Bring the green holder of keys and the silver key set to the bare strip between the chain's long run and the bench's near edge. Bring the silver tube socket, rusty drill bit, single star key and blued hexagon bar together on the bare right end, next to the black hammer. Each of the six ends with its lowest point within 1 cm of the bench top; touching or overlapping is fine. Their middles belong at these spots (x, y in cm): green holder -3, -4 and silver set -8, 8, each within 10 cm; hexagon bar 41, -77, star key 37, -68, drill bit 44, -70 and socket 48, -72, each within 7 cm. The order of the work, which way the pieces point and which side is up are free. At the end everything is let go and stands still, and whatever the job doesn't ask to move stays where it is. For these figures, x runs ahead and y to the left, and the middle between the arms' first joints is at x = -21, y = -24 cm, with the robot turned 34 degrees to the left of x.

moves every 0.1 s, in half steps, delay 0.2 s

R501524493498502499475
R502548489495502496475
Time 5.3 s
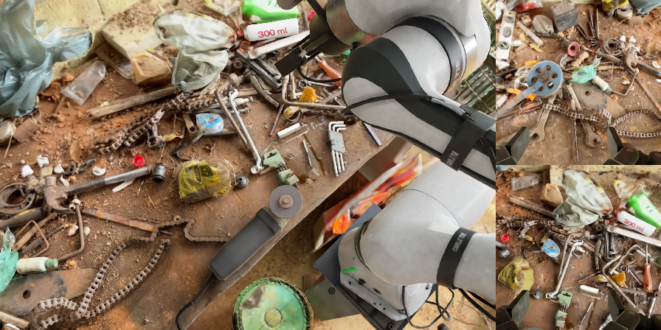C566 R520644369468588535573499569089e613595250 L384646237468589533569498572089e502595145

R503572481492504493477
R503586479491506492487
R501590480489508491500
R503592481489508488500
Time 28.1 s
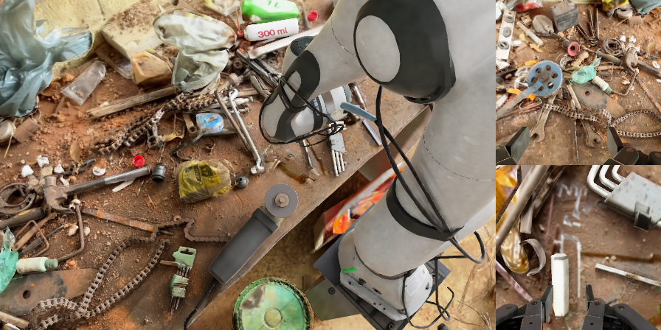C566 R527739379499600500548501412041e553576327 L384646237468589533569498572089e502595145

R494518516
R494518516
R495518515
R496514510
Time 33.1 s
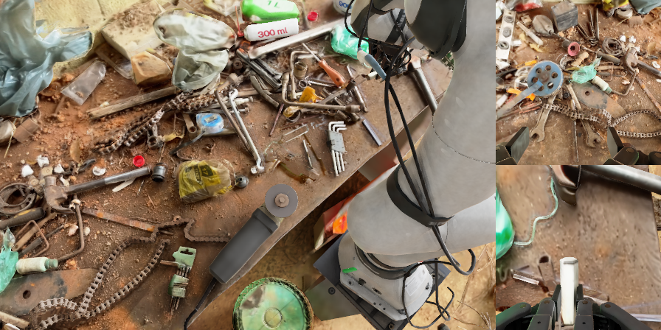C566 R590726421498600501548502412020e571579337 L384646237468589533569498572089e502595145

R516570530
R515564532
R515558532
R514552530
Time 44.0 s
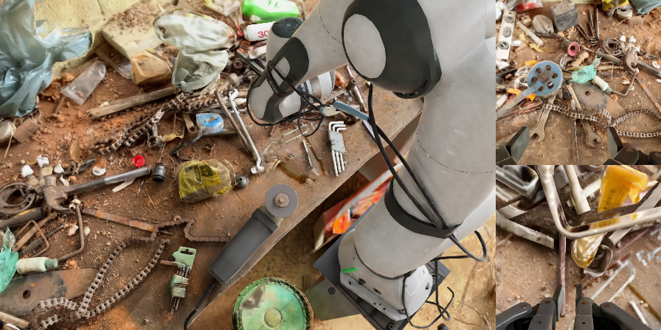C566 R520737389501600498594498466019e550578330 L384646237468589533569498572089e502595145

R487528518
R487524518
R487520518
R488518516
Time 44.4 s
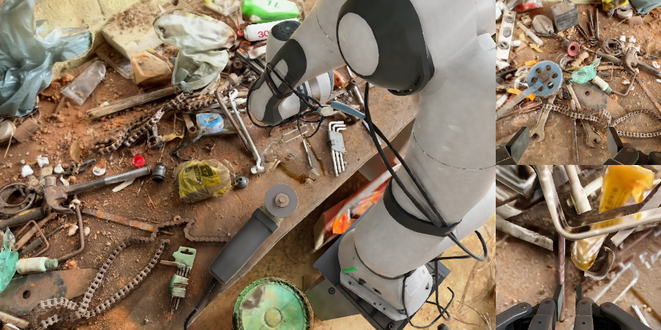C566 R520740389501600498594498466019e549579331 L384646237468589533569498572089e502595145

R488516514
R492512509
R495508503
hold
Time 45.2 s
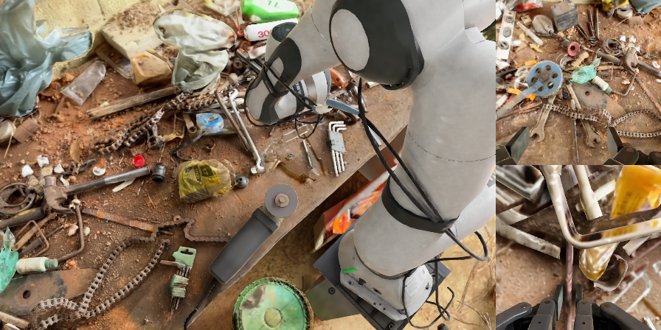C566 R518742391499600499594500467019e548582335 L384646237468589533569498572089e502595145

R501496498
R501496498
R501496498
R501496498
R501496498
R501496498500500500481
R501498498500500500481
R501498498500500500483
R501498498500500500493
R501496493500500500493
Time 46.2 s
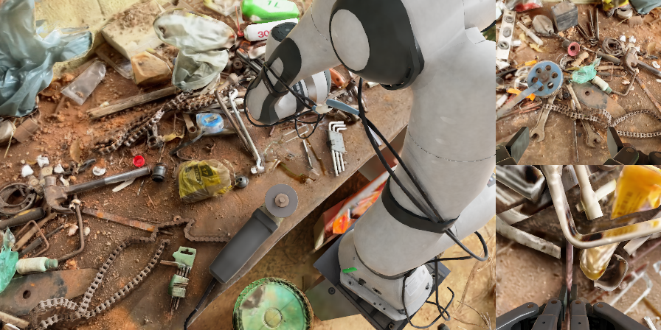C566 R518742391499600499594500467008e548582334 L384646237468589533569498572089e502595145

R498494487500500500493
R497492482
R495492475
R495488475
R494486476
R493478481
R493472483
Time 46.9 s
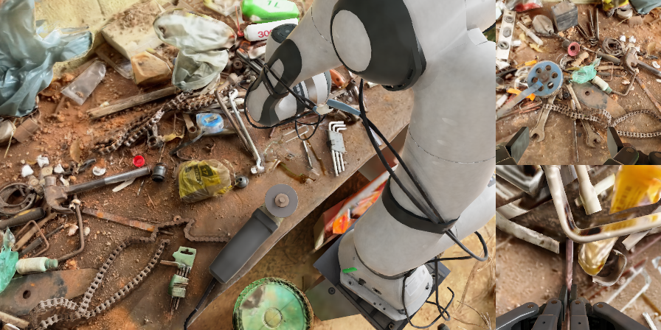C566 R518742389499600499594500467007e548581334 L384646237468589533569498572089e502595145

R496450486
R500432487
R522420493498506499493
R542416497498508499493
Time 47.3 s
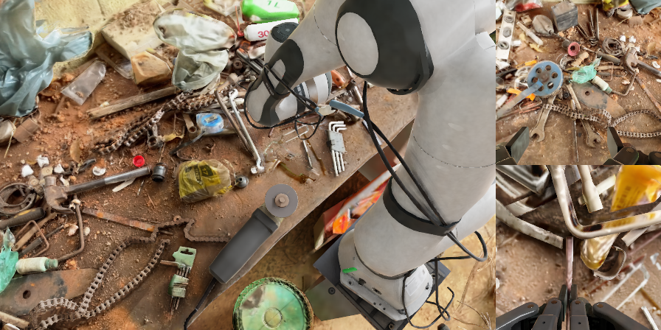C566 R517739389499600500595501468007e550579331 L384646237468589533569498572089e502595145

R570430505498512499493
R589448510498514499493
R600468515497514497493
R605482516497514497493
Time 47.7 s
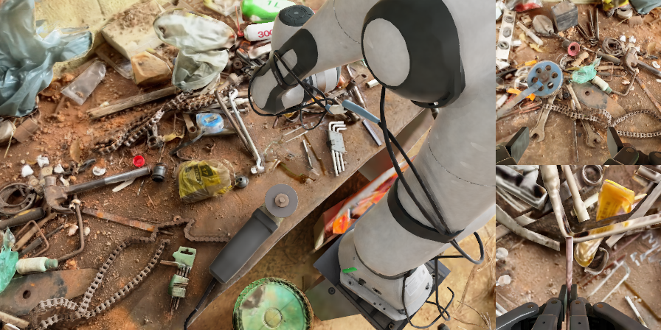C566 R522729391498600500593502464007e555574324 L384646237468589533569498572089e502595145

R601490518497514497493
R598494518497514497493
R596496520498514499493
R595496521497514500493
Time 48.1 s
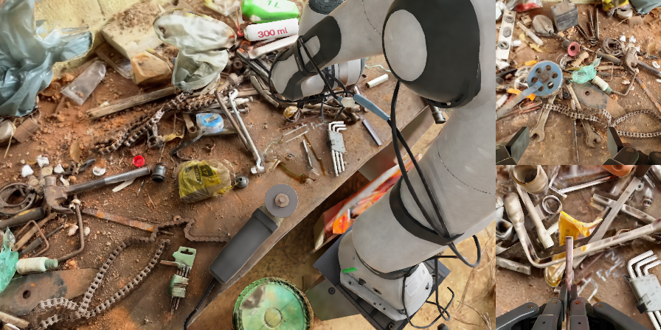C566 R537726395499600501590501457007e560573322 L384646237468589533569498572089e502595145

R595496521497516500493
R594496523497516500493
R594496526497516500493
R593496530497516500493
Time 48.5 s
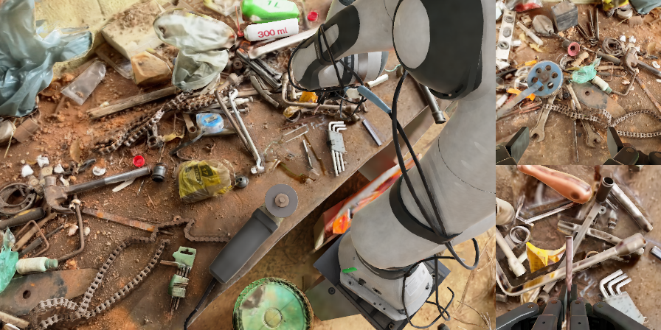C566 R551726399499600501586501450008e563573323 L384646237468589533569498572089e502595145

R592498534496516499493
R593500536496518499493
R592504537496516499493
R594508538496516499493
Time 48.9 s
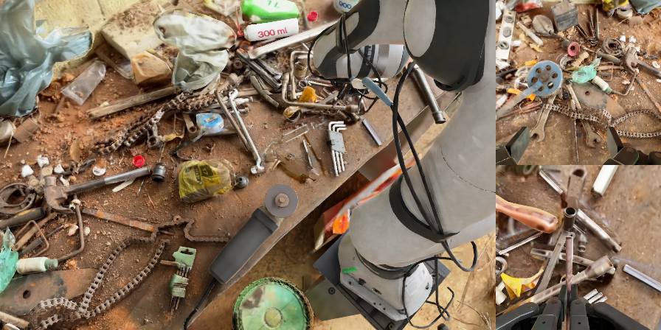C566 R565725402499600501581502442008e566573324 L384646237468589533569498572089e502595145

R595510540496516499493
R597512541494516498493
R597516541494514498493
R597522541494512498493
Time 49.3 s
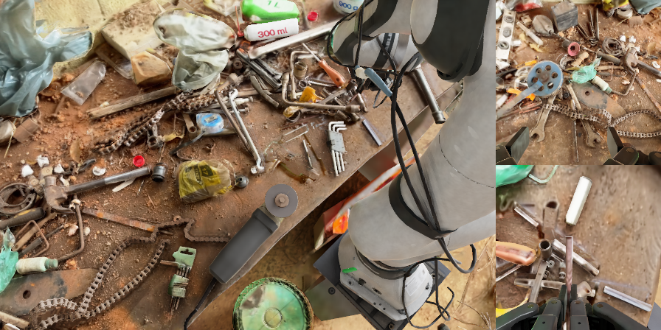C566 R578724407498600502576502435008e569574326 L384646237468589533569498572089e502595145

R592536540496512499493
R586548538496510499493
R563546528494506498493
R541556522494504498493
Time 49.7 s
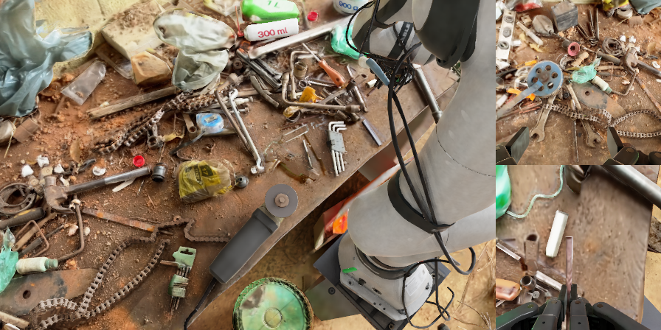C566 R591725411498600502571503429008e571576331 L384646237468589533569498572089e502595145

R523560520
R514562517
R511556518
R511552518
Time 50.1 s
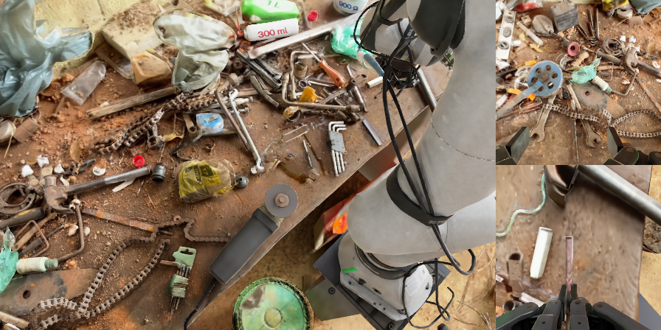C566 R597731412498600500568501427008e572580338 L384646237468589533569498572089e502595145

R508544518
R508538518
R507534517
R507530517
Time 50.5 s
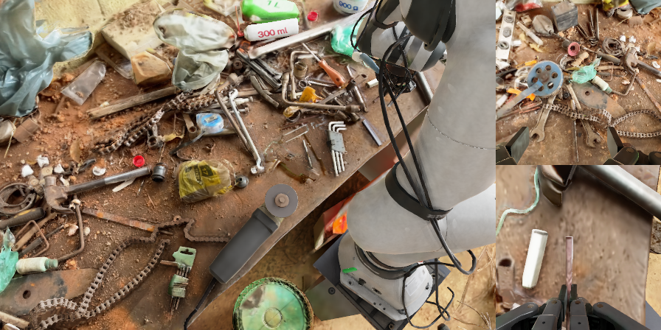C566 R598737413499600499568500427008e572583342 L384646237468589533569498572089e502595145

R505530515
R507532514
R507528514
R507524514
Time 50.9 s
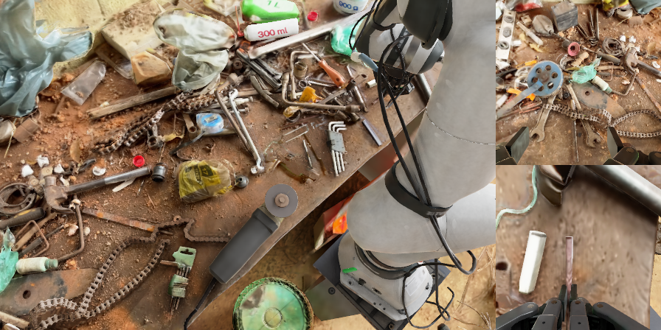C566 R598740413499600499568500427008e572585344 L384646237468589533569498572089e502595145

R507518514
R504516514
R504512511
R503510508
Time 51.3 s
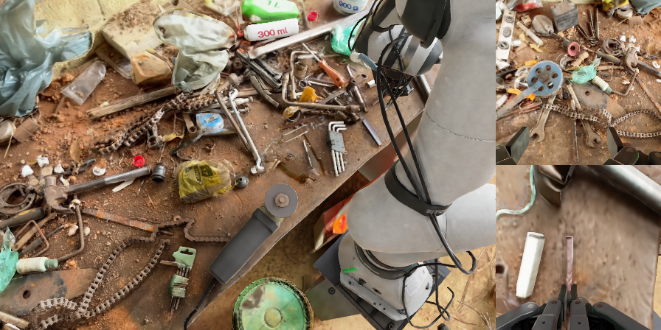C566 R598742413499600499569500427008e572586346 L384646237468589533569498572089e502595145

R502506504
hold
hold
hold
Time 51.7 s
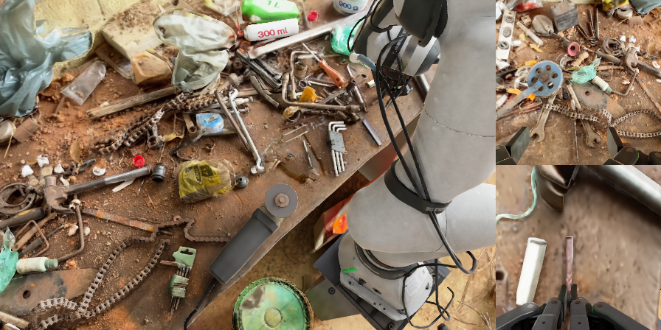C566 R599743415499600499569500427008e572587348 L384646237468589533569498572089e502595145

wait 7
R500498497500500500516
R500496497500500500516
R500474497500500500516
R500452497500500500507
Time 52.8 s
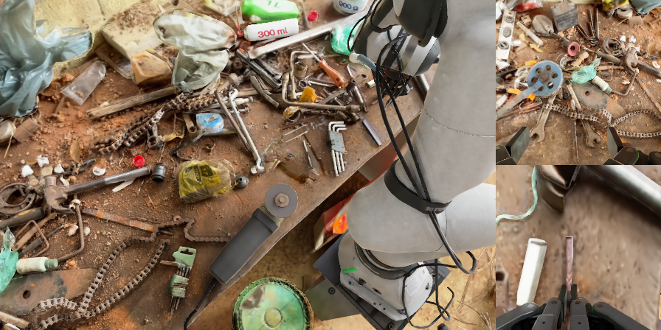C566 R599743415499600499569500427012e572587348 L384646237468589533569498572089e502595145

R498426493500494500500
R497406485500488500500
R490408462497472500500
R485418444496460499500
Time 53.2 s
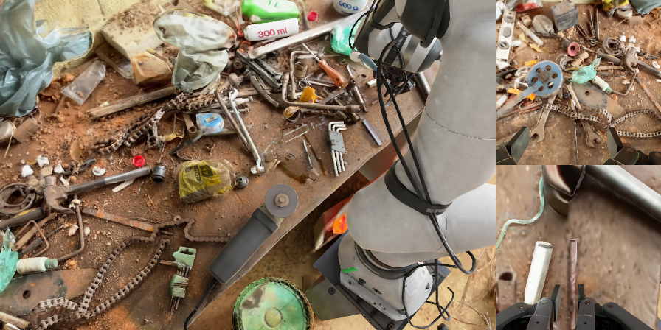C566 R599740417499600501569501428023e573585345 L384646237468589533569498572089e502595145

R479438429496452499514
R479456424496448499514
R479468424496446499512
R479476426496444499500
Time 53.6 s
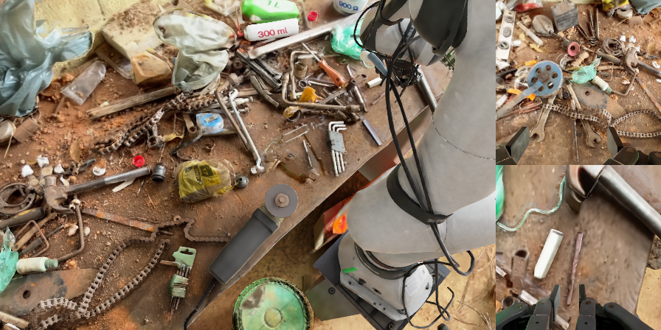C566 R598730413499600502581502442030e573579337 L384646237468589533569498572089e502595145

R481480433496444499500
R481482436498444499500
R480482440498444499500
R482484442501444498500
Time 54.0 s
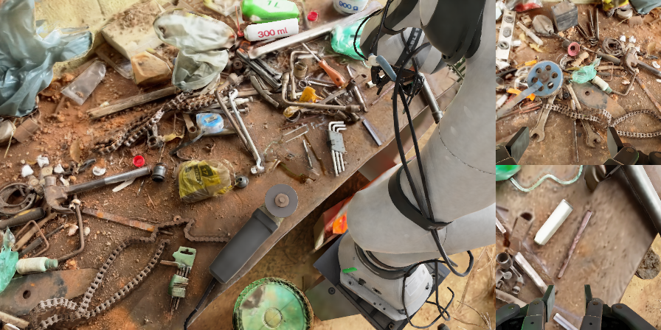C566 R595728405499600499594501466038e573576330 L384646237468589533569498572089e502595145

R483484443501444498500
R483486443501444498500
R484486442501446498500
R484486442501446498500
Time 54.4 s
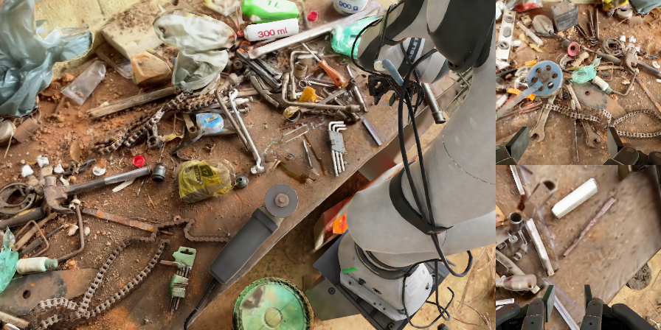C566 R592728398499600498600501492038e574573325 L384646237468589533569498572089e502595145

R486488443504450498500
R486490449504454498500
R488490453503462500500
R492490464503472500500
